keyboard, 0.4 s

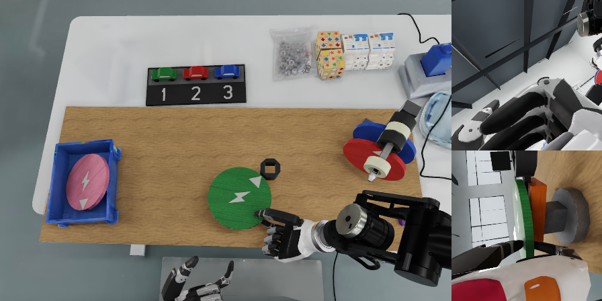R 30 772 141, -84 19 51, 12 98 -17, 9, tips -24 127 186, -25 161 192, -32 130 140, -50 131 138, -69 135 136. L -48 659 38, 39 -51 77, 82 57 -5, 65, tips 26 107 192, 27 186 198, 33 132 139, 50 134 137, 68 137 135. Camera 875, -4 94 35, 100 4 0

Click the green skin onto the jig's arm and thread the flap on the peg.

R> r29 x9 L> z5
